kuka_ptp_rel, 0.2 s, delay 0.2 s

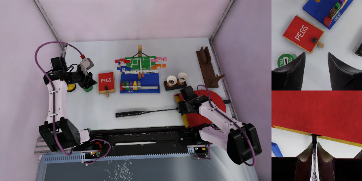R joints 20 59 27 -44 7 106, 178 -223 32, 29 -2 -96, -96 -6 -28, 6. L joints 13 76 69 -55 49 53, 300 262 217, 48 -67 -57, -81 -59 0, 40. Camera -184 38 978, 47 -1 -88, -4 -100 -2

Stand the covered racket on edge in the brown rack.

R: PTP_REL {A1 -0.42, A2 -0.01, A3 0.07, A4 0.05, A5 -0.49, A6 -0.35}
R: GRIP(0.0)
L: GRIP(39.6)
